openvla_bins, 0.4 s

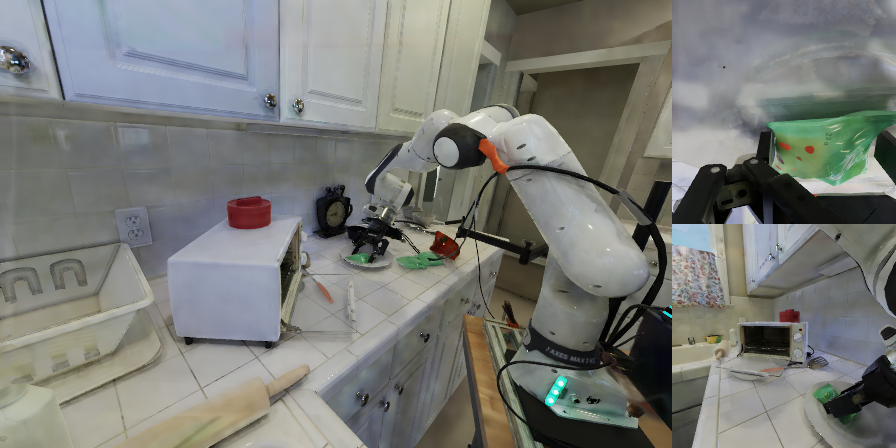R 98 133 1022, -49 85 -21, 71 24 -66, 77. Camera 448, 6 -95 -30

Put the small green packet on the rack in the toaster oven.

131 100 121 128 128 128 107
